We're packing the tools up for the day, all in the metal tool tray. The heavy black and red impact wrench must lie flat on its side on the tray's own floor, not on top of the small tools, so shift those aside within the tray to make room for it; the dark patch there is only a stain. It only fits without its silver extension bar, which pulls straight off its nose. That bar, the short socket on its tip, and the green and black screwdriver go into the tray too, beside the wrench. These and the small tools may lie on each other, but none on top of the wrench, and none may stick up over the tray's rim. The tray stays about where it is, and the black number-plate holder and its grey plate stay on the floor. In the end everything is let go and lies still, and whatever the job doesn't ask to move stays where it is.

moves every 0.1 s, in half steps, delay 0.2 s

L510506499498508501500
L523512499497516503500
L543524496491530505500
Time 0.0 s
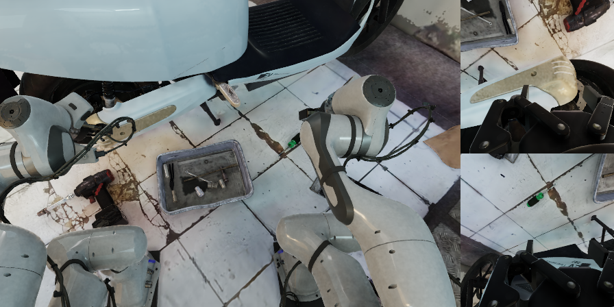C559 R571680391495587549400497494089e568636240 L394684379498589546400500495089e416636232

L561534494487542506500
L573540492486550507500
L577542490483554506500
L575542491481556507500
L575542489481556507500
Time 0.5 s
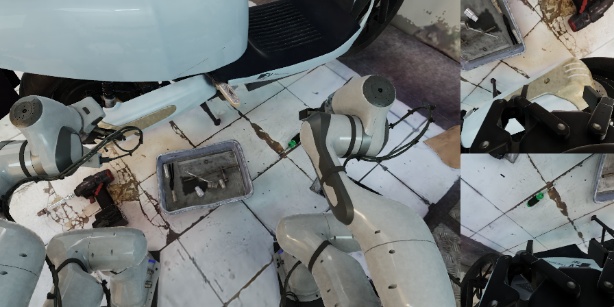C559 R571680391495587549400497494089e568636240 L404690379504591541402496518089e410635233

L573542490481556507500
L573542490482556508500
L573542490482556508500
L573542490482558508500
L571542490482558508500
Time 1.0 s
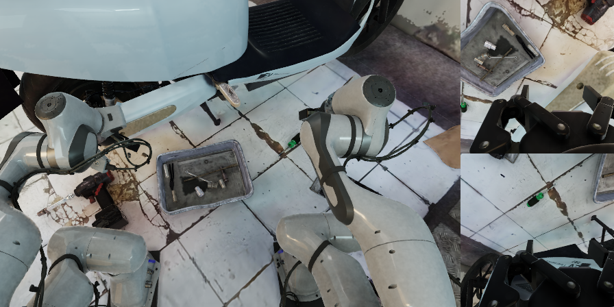C559 R571680391495587549400497494089e568636240 L416697378510594532412494547089e402631237

L570542493482556508500
L568540496484556508500
L569540497484556508500
L570540499486556509500
L569542504488556508500
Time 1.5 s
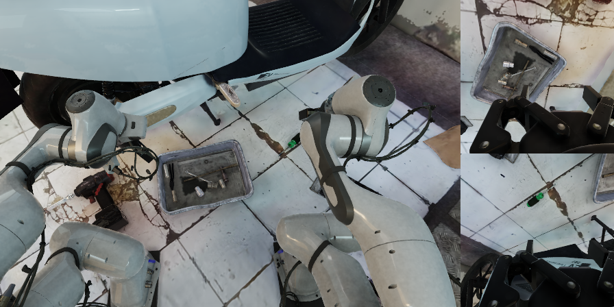C559 R571680391495587549400497494089e568636240 L430707375513598518436494577089e394624248

L570544506490556508500
L570546508492558507500
L571548509492558507500
L569550510494558508500
L570552512494556508500
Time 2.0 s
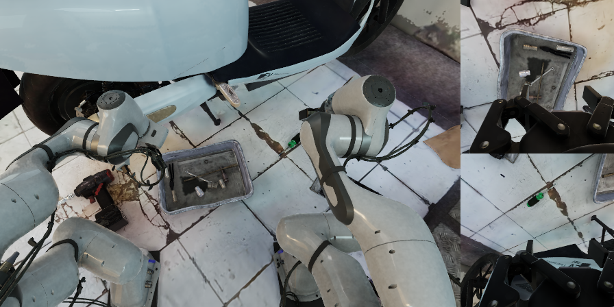C559 R571680391495587549400497494089e568636240 L443716373511599508467496594089e393618261

L570552512494556508500
L570554512496556508500
L568556513498558507500
L568558513498558507500
L568558513498558507500
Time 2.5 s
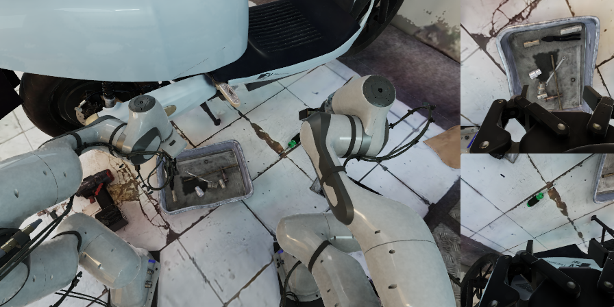C559 R571680391495587549400497494089e568636240 L455726373508600503502497600089e397613276

L568558513498558507500
L568558515498558507500
L568560515498556507500
L569560516498556507500
L570560518498556507500
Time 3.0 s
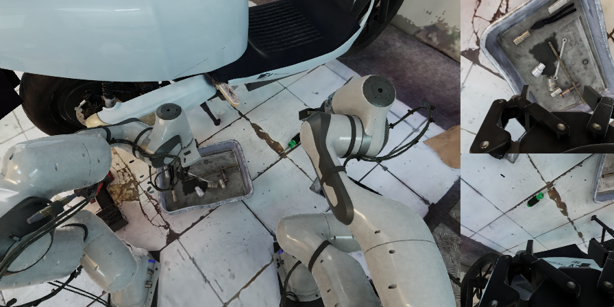C559 R571680391495587549400497494089e568636240 L465736373505600501534497594089e404610288

L568560519500558506500
L567560523499558504492
L565560524499558504492
L565558528499558503488
L565556530499556503494
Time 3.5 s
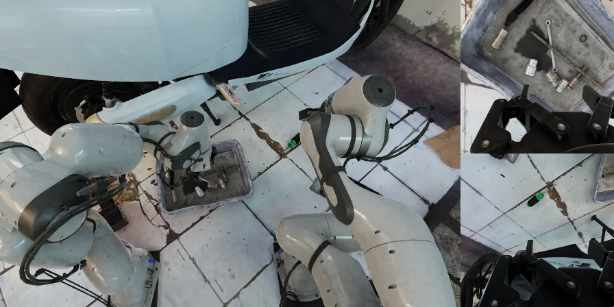C559 R571680391495587549400497494089e568636240 L476746375501600501565499576084e417610301

L564556533498556501487
L560552532498554501492
L548540528498542501494
L541534526498536501493
L538528523497532499492
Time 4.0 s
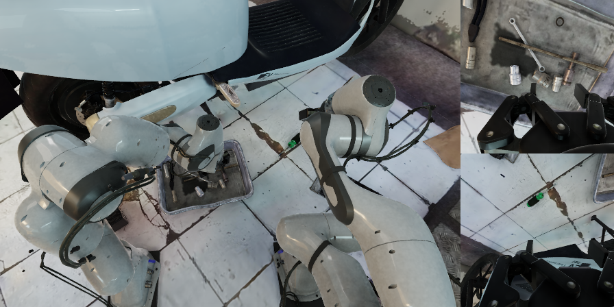C559 R571680391495587549400497494089e568636240 L486757379500600501588500547067e430614311

L534524520497528499493
L532520519499524498500
L527518516499520498500
L522516516499518498500
L522514516499516498500
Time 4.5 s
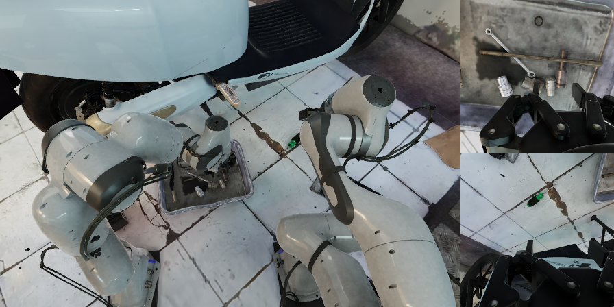C559 R571680391495587549400497494089e568636240 L491761382499600501595501532059e436617315

L520514516497516499500
L520512514497516499500
L517510511497512499500
L513506508499506498500
L511502507
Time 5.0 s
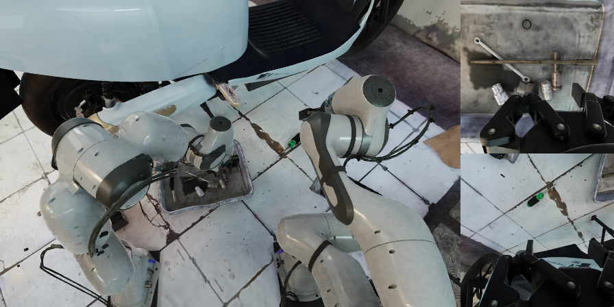C559 R571680391495587549400497494089e568636240 L493763383499600501597501523059e438618317

L508500506
L508498506
L508498506
L508500506
L505500502
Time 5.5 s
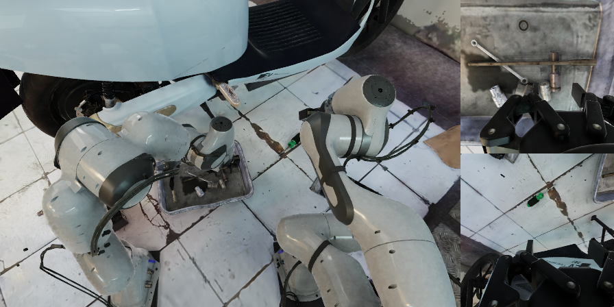C559 R571680391495587549400497494089e568636240 L494764384499600501597501522059e439619318

hold
hold
hold
hold
hold
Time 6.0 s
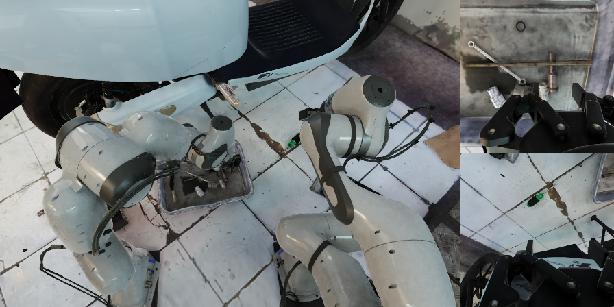C559 R571680391495587549400497494089e568636240 L494764384500600500598500522059e439619319

L500510500500498500489
L501522502500496500489
L503536503500494500477
L503544503500492500486
L504546505500492500487
L506538504500492500500
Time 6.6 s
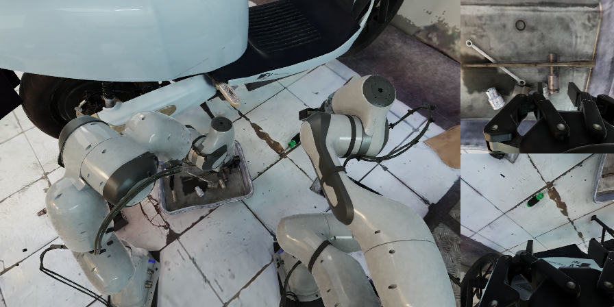C559 R571680391495587549400497494089e568636240 L494766384500600500597500523042e440620320

L506532504500492500500
L505524502500494500500
L505522502500494500500
L503518501
L503518501
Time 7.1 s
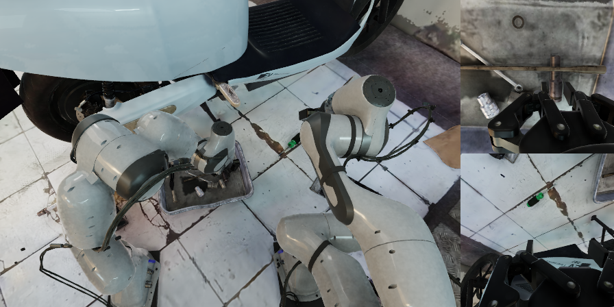C559 R571680391495587549400497494089e568636240 L495773384500600499597500525034e444623324

L503516501
L503512501
L503506501
hold
hold
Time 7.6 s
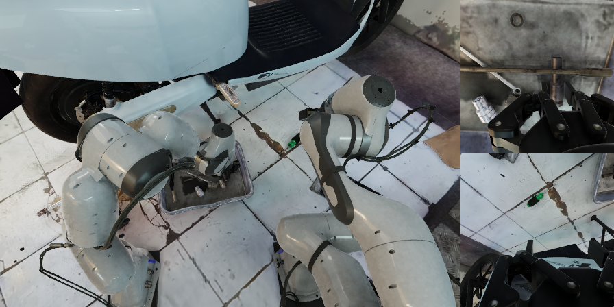C559 R571680391495587549400497494089e568636240 L495776384500600499597500526034e446625325

hold
hold
L502500499502496499466
L502500499502496499466
L499500498500498500469
L497500499501500502477
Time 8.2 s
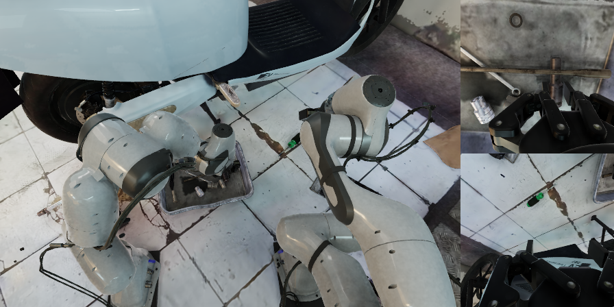C559 R571680391495587549400497494089e568636240 L495776385500600500596500527024e446625325

L497500499501500502477
L497500499501500502477
hold
hold
hold
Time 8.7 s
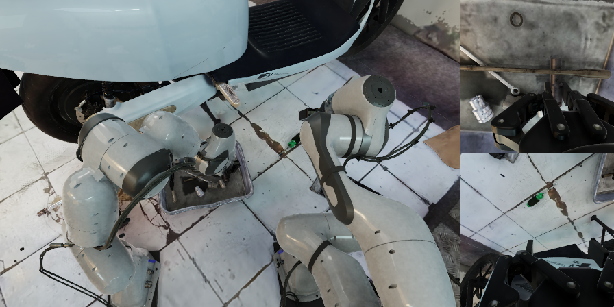C559 R571680391495587549400497494089e568636240 L495776385500600500596500528024e446625325

hold
L499496504502494499490
L499490511503486497490
L503484522507472496490
L505480534510462492490
L507480540511454490490
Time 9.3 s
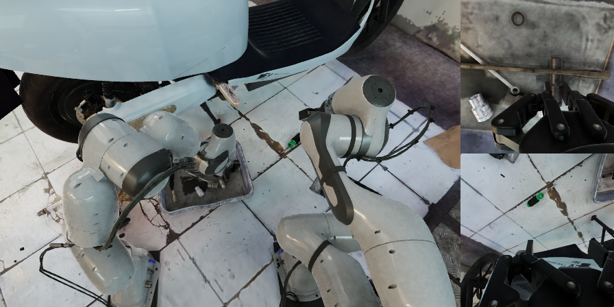C559 R571680391495587549400497494089e568636240 L495776385500600501594499534024e446625325

L509484544511450488490
L509486544511446488490
L511490543511444488490
L513492544511444488490
L516494545513444487490
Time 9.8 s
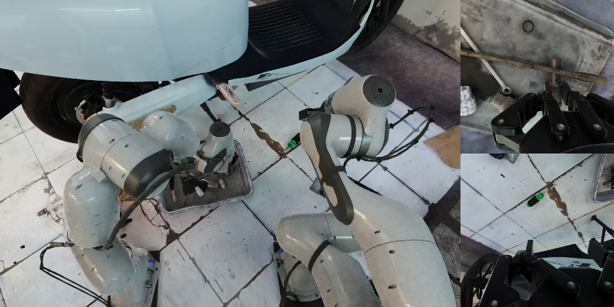C559 R571680391495587549400497494089e568636240 L496774392504600508579492560024e447625325

L516494547513444487490
L515494550513444487490
L516494552513444487490
L516494552513446487490
L514496554513446487490
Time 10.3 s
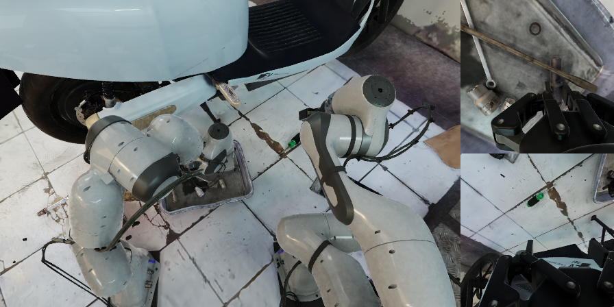C559 R571680391495587549400497494089e568636240 L497774398506598516557483581024e450627324

L514498554511446488490
L514502552509456489490
L514504548509464490490
L511502538506476494514
L508500529504486494509
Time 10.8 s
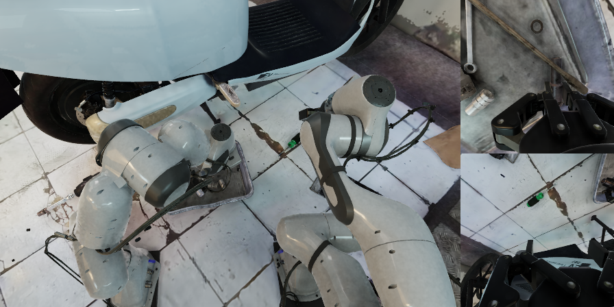C559 R571680391495587549400497494089e568636240 L498774405505597524528476593024e455630323

L507496521503492497509
L506494517503494497500
L503494514
L502496512
L503498509
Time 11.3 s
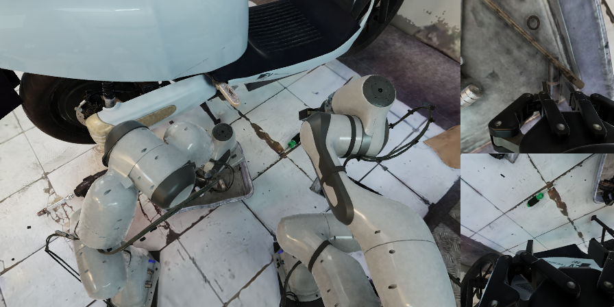C559 R571680391495587549400497494089e568636240 L499775408505596526521473594032e458632324

L502500506
L501500504
hold
hold
L497484497
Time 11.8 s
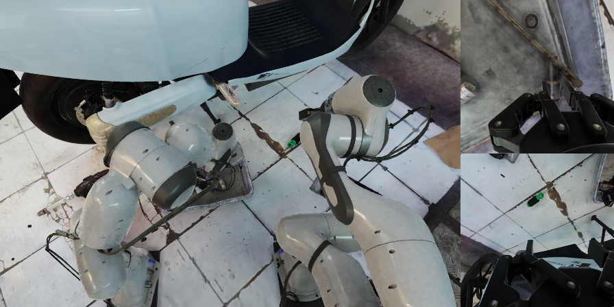C559 R571680391495587549400497494089e568636240 L500775409505596527519472594032e459632323

L497468491
L490446482497498499500
L486428471495492498500
L471434464487476498500
L457448455482464496500
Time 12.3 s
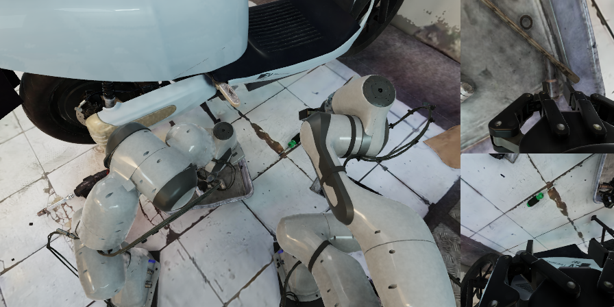C559 R571680391495587549400497494089e568636240 L500771411505595530519470594032e458631321

L448466454478456497500
L445478456477452495500
L445484456477450495505
L447486457477450495505
L451484456477448495505
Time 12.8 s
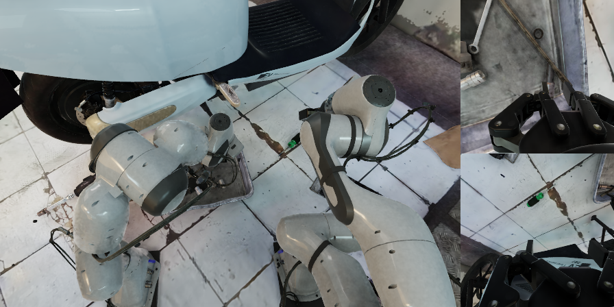C559 R571680391495587549400497494089e568636240 L493765408501597522495478597034e454626318

L453484455477448493500
L455482454477448493500
L455482456477452493500
L465484459481462494500
L470484462484468495500
